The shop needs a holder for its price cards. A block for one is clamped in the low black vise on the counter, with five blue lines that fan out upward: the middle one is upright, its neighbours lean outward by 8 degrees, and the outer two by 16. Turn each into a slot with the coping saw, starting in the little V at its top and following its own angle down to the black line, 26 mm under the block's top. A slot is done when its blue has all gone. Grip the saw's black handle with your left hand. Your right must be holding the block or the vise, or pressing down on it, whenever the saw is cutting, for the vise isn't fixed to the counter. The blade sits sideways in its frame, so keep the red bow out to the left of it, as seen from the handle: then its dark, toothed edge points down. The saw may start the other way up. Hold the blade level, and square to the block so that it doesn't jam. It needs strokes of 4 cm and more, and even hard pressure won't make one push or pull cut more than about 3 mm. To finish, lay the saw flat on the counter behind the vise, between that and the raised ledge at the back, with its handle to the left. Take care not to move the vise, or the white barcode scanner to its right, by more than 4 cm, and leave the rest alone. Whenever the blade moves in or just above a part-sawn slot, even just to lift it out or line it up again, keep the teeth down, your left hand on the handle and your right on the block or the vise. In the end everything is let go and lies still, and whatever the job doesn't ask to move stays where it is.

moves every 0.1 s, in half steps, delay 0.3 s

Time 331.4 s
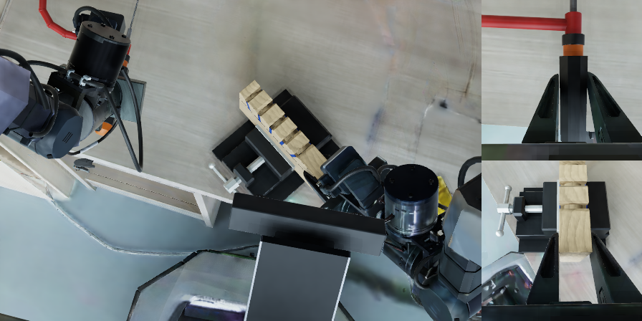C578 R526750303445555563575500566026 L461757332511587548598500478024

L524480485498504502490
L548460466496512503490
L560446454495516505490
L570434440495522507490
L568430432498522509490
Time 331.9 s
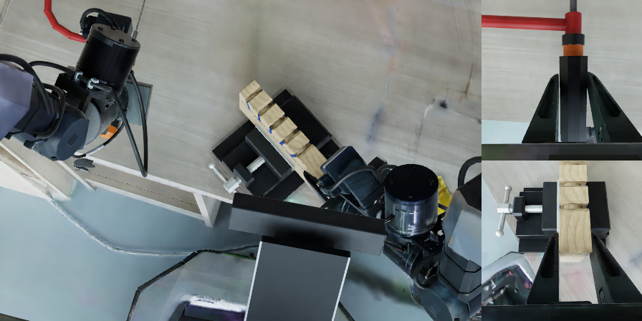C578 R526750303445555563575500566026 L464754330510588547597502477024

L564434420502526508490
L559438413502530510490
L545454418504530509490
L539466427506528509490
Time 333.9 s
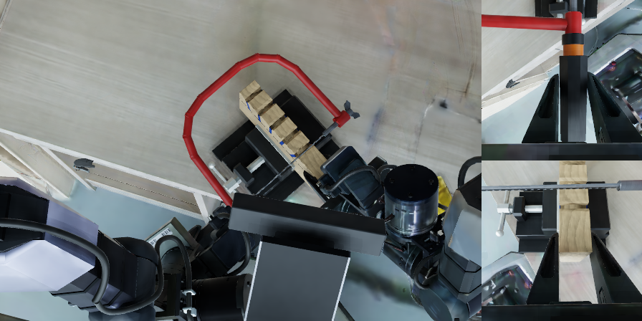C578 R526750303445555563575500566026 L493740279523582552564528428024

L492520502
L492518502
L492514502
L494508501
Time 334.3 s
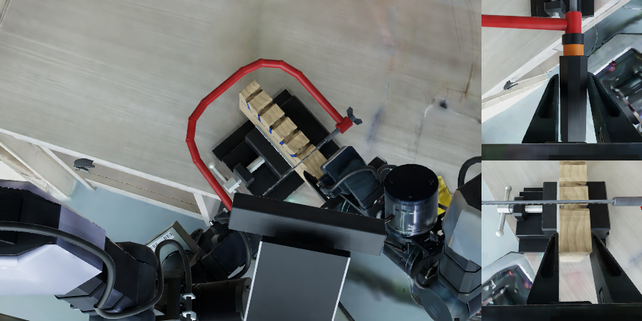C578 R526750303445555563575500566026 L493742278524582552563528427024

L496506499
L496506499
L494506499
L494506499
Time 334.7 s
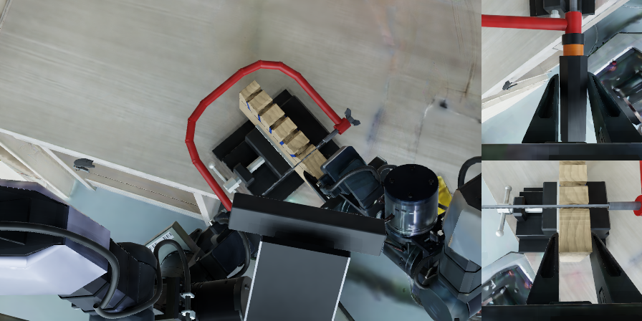C578 R526750303445555563575500566026 L493743278523582552562528427024

L496504501
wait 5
L497502507
L494502511500498502490
L494508511
L495514507
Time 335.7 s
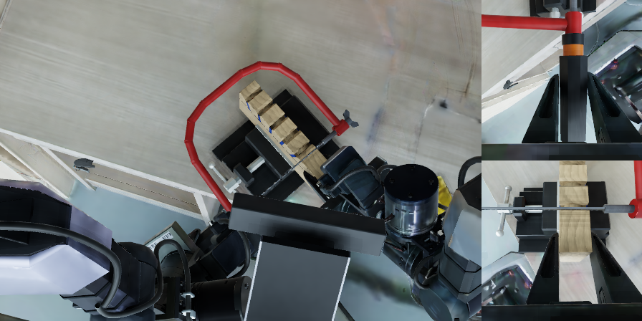C578 R526750303445555563575500566026 L492744278523582552562529427024

L497520505
L495524505
L516516521
L535508534
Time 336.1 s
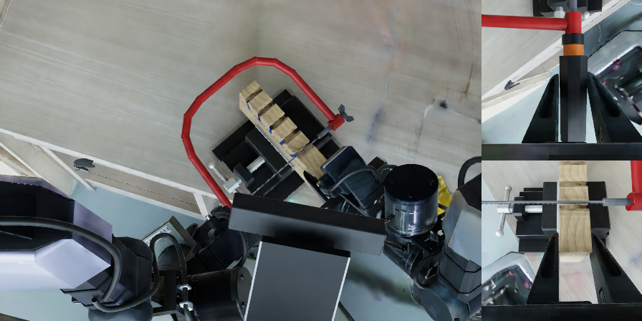C578 R526750303445555563575500566026 L491746280522582552562529427024

L547504544
L547506544
L547504544
L547504544
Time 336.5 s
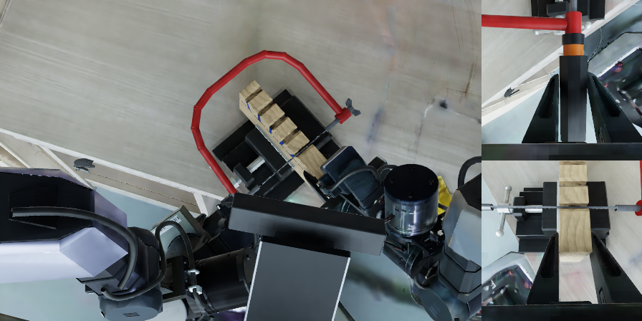C578 R526750303445555563575500566026 L495748284522583552561530427024

L510502510
L471502477
L447504457
L445504456
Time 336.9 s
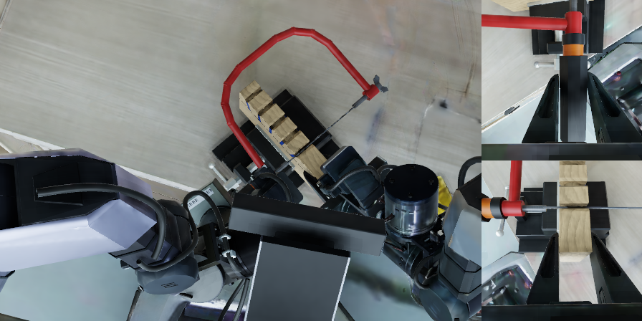C578 R526750303445555563575500566026 L503749292522582552562529427024

L444504454
L446504453
L484504489
L525504524
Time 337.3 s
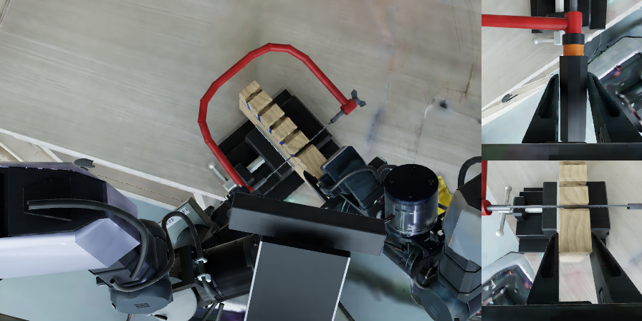C578 R526750303445555563575500566026 L495750285522582552563529428025

L550502545
L552504547
L552504547
L552504547
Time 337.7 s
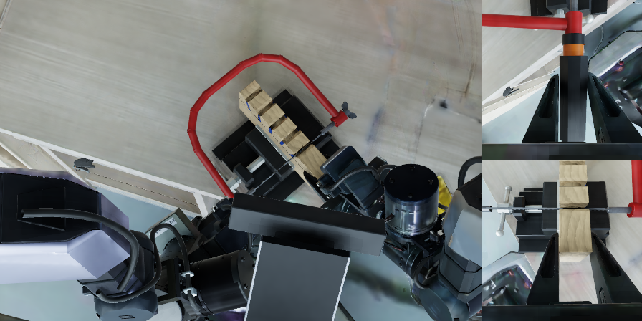C578 R526750303445555563575500566026 L494750284522582552562530427024

L513504514
L473504479
L447504457
L444502454
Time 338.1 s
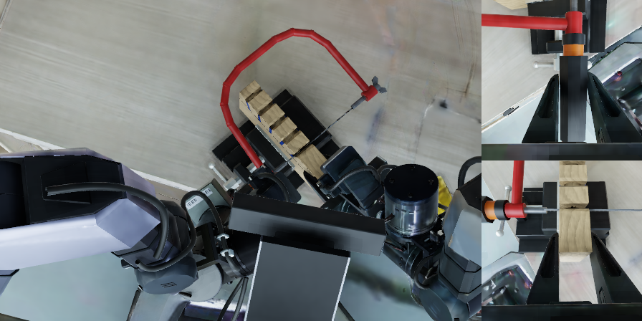C578 R526750303445555563575500566026 L503751292522582552562529427024

L444504454
L446504453
L486504489
L525504524
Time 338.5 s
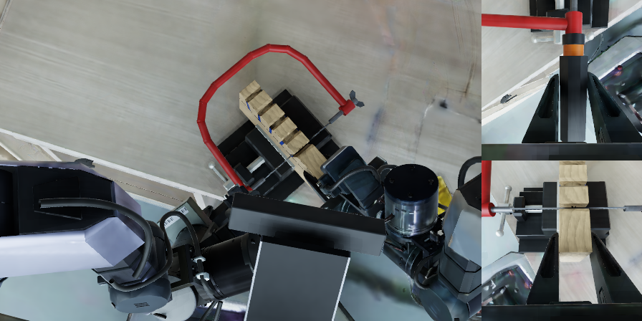C578 R526750303445555563575500566026 L495752285522582552563529428024

L550502545
L552504547
L550504547
L552504547
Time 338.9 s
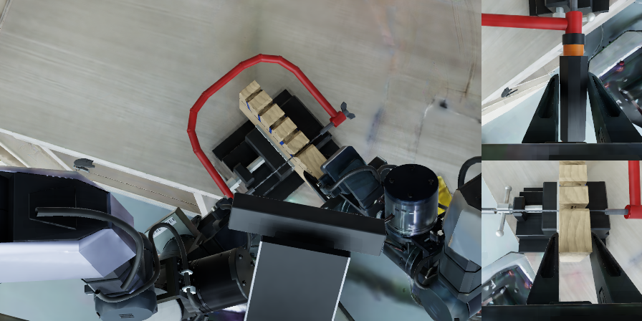C578 R526750303445555563575500566026 L494752285522582552562530427024

L512502512
L473502479
L447504457
L444504454
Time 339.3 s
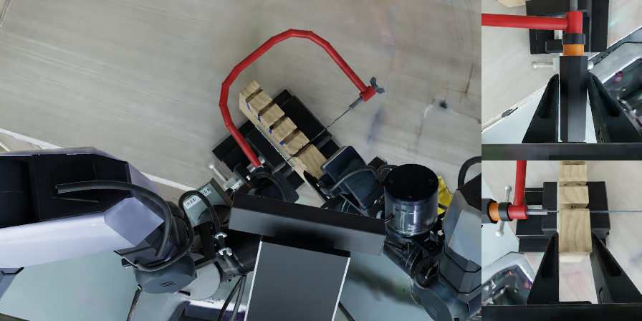C578 R526750303445555563575500566026 L503753292522582552562529427024

L444504454
L447504455
L470500473
L492498491
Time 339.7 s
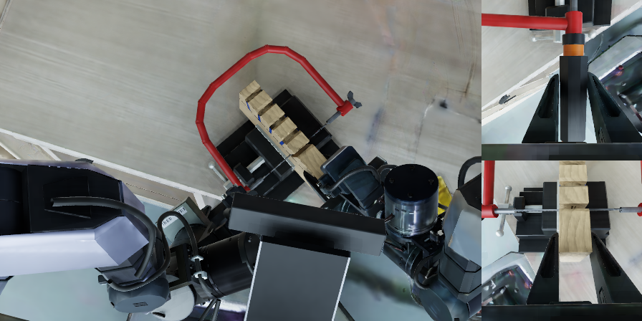C578 R526750303445555563575500566026 L493754285521582552563529428024

L510476498
L513458495
L517446493
L521442492
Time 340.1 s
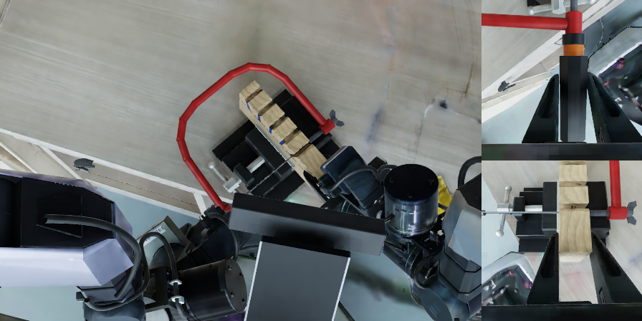C578 R526750303445555563575500566026 L489754281521583552562530427024

L511458502496500491490
L500474510491500487490
L491484516491498487490
L492492512497498493490
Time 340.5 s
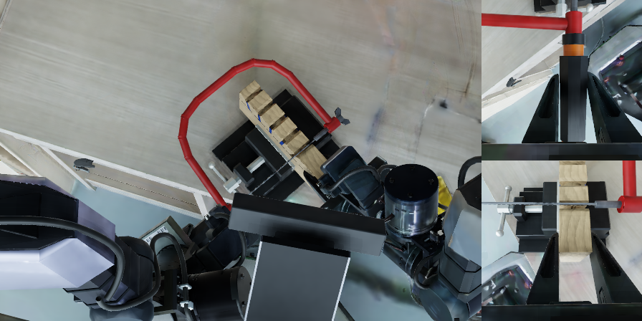C578 R526750303445555563575500566026 L491745280521583551562530427024

L494496509497498494490
L494498509495500495490
L492496514495498493490
L492496514494498491490
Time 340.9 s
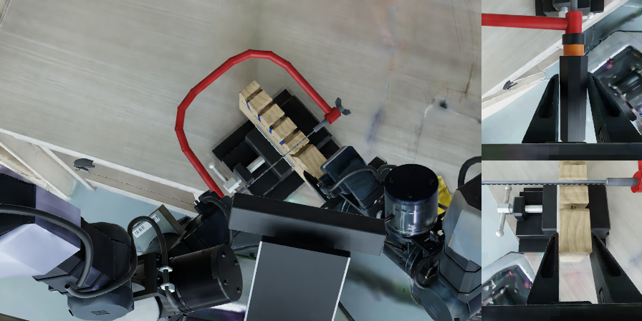C578 R526750303445555563575500566026 L490743282526584547563522426024

L494498511495498493490
L495496507
L500496502
L502496502
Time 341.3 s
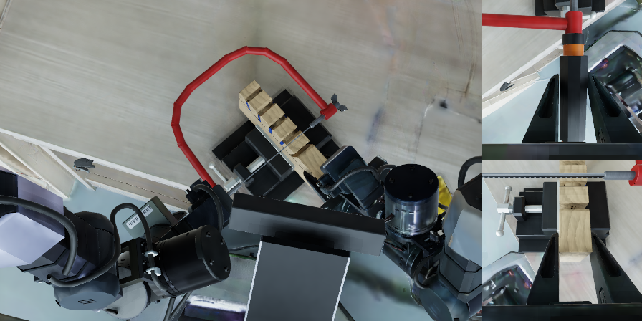C578 R526750303445555563575500566026 L488743283529585544564517425024

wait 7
L498516502
L497532505496500503490
L493538503
L492534502
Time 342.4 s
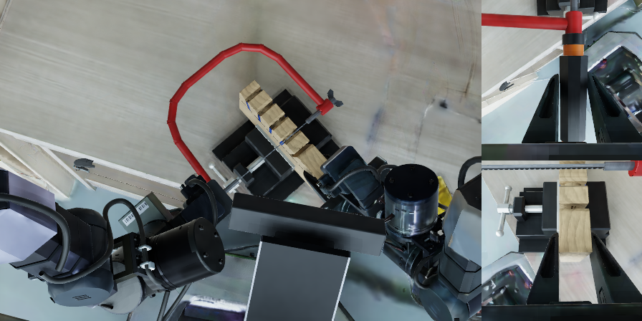C578 R526750303445555563575500566026 L488743284530585543565515425024

L516520517
L535510532
L544506540
L544506540
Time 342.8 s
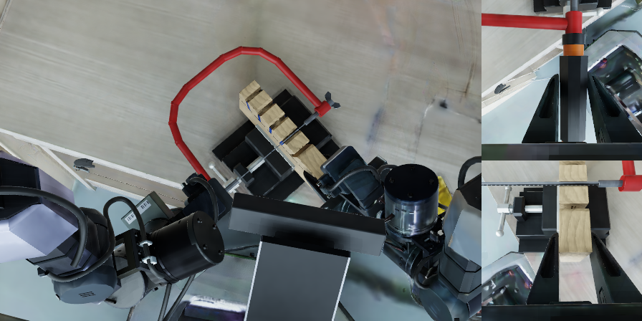C578 R526750303445555563575500566026 L488748285529586542564515425024

L547506542
L547506544
L508508509
L471508475
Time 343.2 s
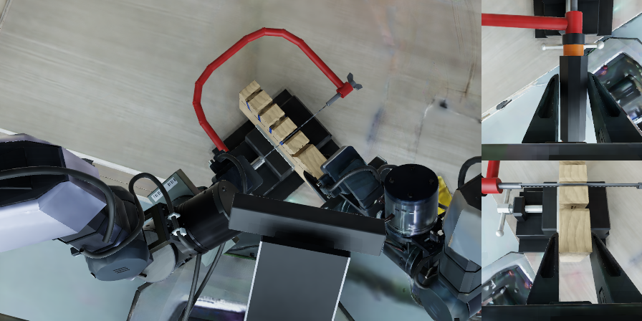C578 R526750303445555563575500566026 L496749293529586542564515425024

L444508454
L442508452
L442508452
L444508452
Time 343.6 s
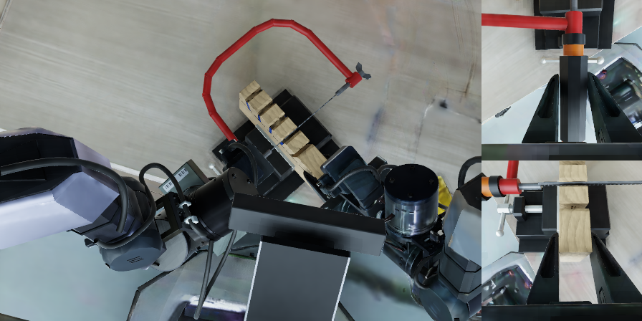C578 R526750303445555563575500566026 L496750293530586543565515426024

L483506485
L522508520
L547506544
L550508545
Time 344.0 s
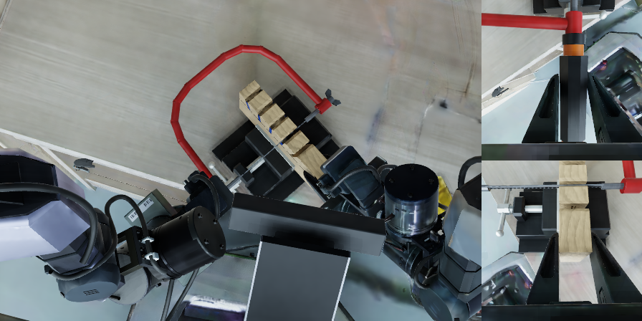C578 R526750303445555563575500566026 L488750286529586542565515425024

L547508544
L550506545
L511506512
L471506477
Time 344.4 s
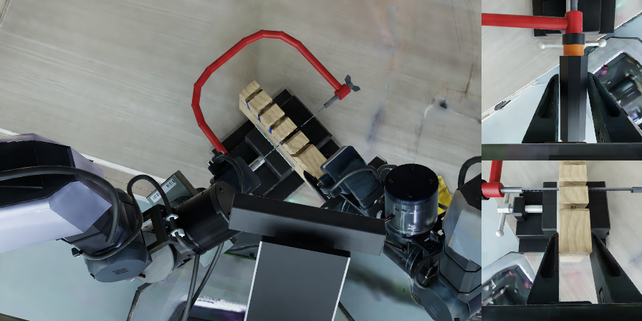C578 R526750303445555563575500566026 L495751293529586542564515425024

L444508454
L441508450
L444508452
L444508452
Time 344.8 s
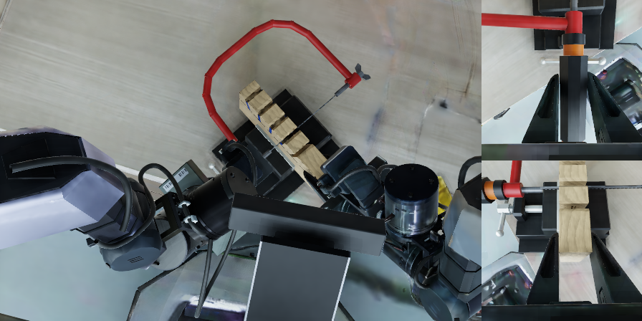C578 R526750303445555563575500566026 L495751293530586542565514425024

L483508487
L522508520
L547506544
L549506543
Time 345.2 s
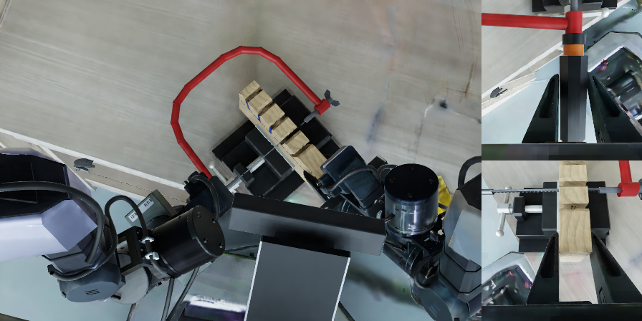C578 R526750303445555563575500566026 L487752286529586542564515425024

L547508544
L550506545
L511506512
L473506477
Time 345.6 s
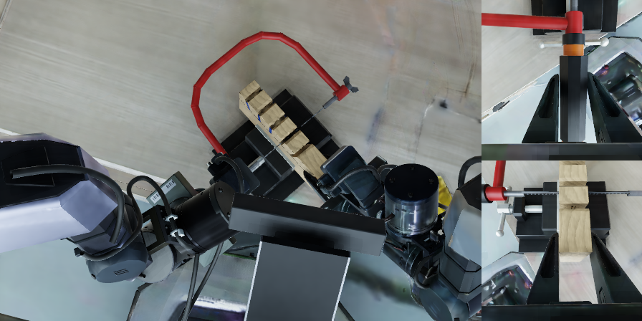C578 R526750303445555563575500566026 L495753293529586542564515425024

L444510454
L441508450
L441508450
L444506452
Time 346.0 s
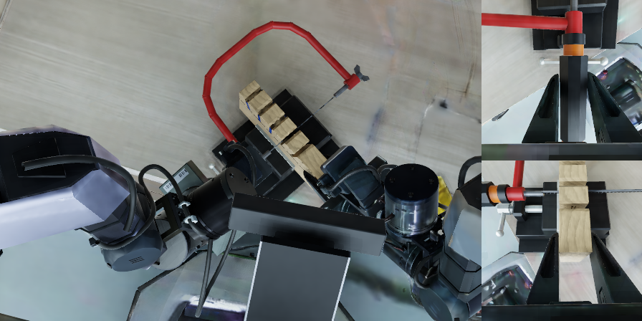C578 R526750303445555563575500566026 L497753294530585543565514426024

L466504470
L488502488
L504482499
L508462500
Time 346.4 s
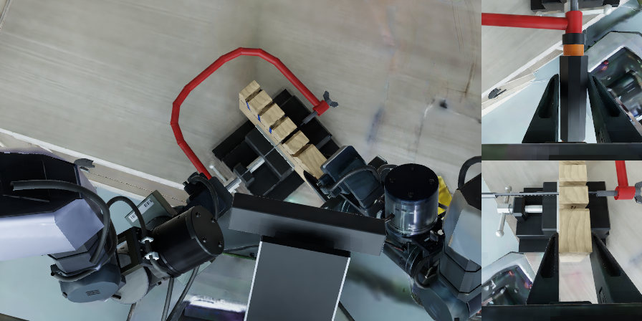C578 R526750303445555563575500566026 L487754286529586542565515425024

L510448498
L511444496
L503460504497498493490
L496478513494500489490
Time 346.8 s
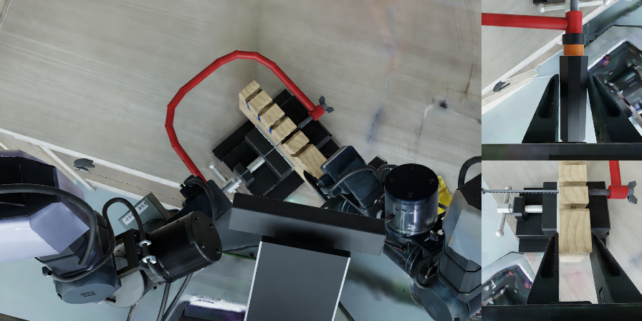C578 R526750303445555563575500566026 L486749285527587542564516425024

L487490517492498491490
L488496511495498497490
L491498508495498497490
L491500508495500495490
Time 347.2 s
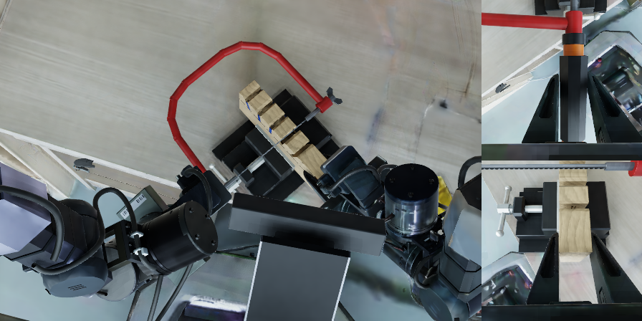C578 R526750303445555563575500566026 L486743286533586538565509425024

L488500512495500495490
L488500512493500495490
L490500510495498497490
L495500507
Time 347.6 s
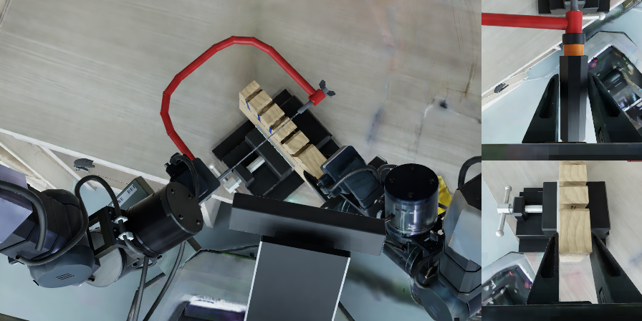C578 R526750303445555563575500566026 L485743288535587535565504424024

hold
hold
hold
hold
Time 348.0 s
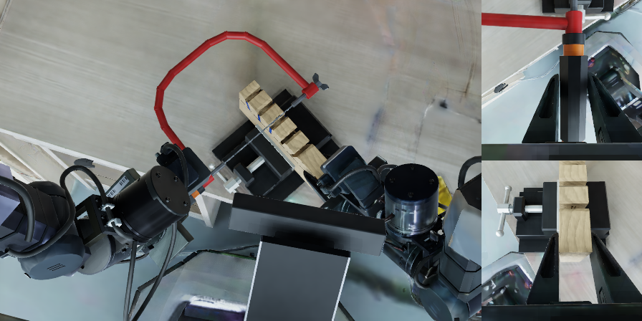C578 R526750303445555563575500566026 L484743289536587534566502425024

L500516500
L498530500498500500490
L495534497
L495530497
L517518515
L535510532
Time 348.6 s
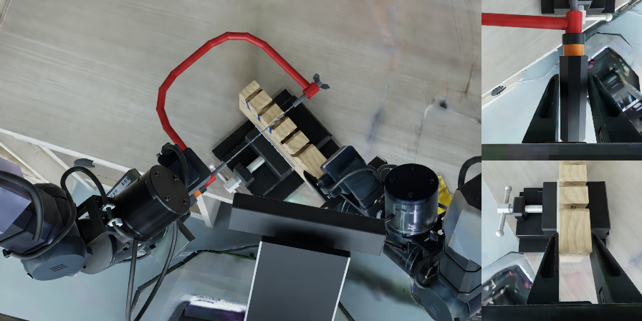C578 R526750303445555563575500566026 L484746289537587534566501425024

L546506540
L546506540
L547504542
L547504542
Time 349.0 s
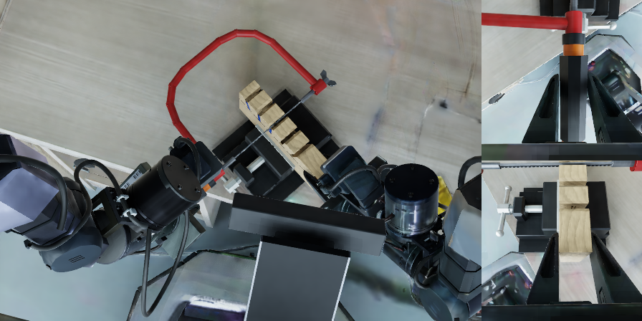C578 R526750303445555563575500566026 L489749294536587533566501425024

L510504508
L471506475
L444508454
L441506450
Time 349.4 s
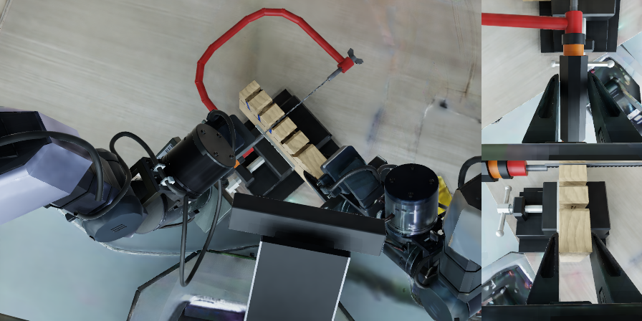C578 R526750303445555563575500566026 L496749300537587534566501425024

L443508450
L444506452
L483506485
L522506520
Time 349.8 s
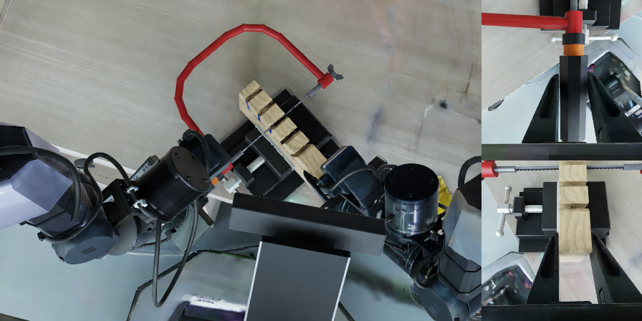C578 R526750303445555563575500566026 L488750293537587533566501425024

L549506541
L552506545
L549506543
L552504545
